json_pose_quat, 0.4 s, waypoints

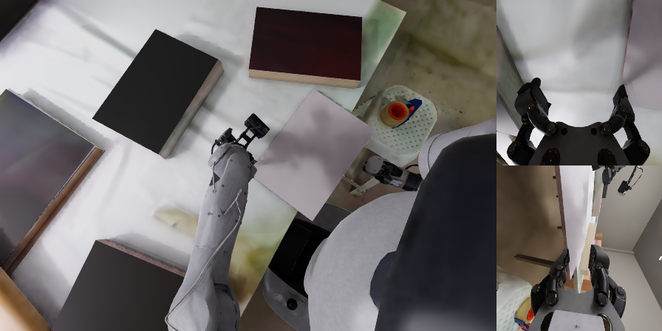R 34 -318 49, 97 8 -24, 24 -1 97, 38. L 412 -167 35, 20 -41 -89, -94 16 -29, 121. Camera 260 33 877, 11 -19 -97, -86 -51 0
{"right": {"position": [0.034, -0.318, 0.049], "rotation": [0.411, 0.543, 0.571, 0.459], "gripper": 0.038}, "left": {"position": [0.412, -0.167, 0.035], "rotation": [0.053, 0.606, -0.760, 0.230], "gripper": 0.121}}

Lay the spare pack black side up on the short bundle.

{"right": {"position": [0.053, -0.291, 0.005], "rotation": [0.465, 0.502, 0.535, 0.496]}, "left": {"position": [0.447, -0.049, 0.128], "rotation": [0.084, 0.710, -0.617, 0.330]}}
